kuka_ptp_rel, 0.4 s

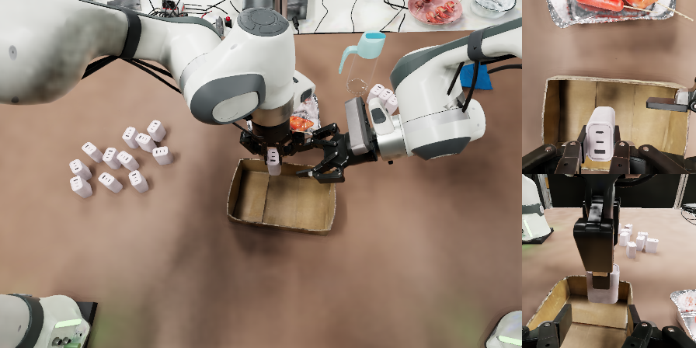R joints 19 17 21 -135 110 136 -153, 368 -44 156, -1 90 -44, 100 1 0, 64. L joints -30 24 -26 -108 11 129 -59, 369 18 166, -2 -3 -100, -5 -100 3, 29. Camera 7 0 782, 46 7 -89, 4 -100 -5

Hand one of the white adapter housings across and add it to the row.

R: PTP_REL {A1 0.00, A2 -0.05, A3 0.00, A4 -0.03, A5 0.00, A6 -0.04, A7 0.00}
R: GRIP(64.1)
L: PTP_REL {A1 -0.05, A2 0.12, A3 0.00, A4 0.10, A5 0.09, A6 0.05, A7 0.11}
L: GRIP(0.0)
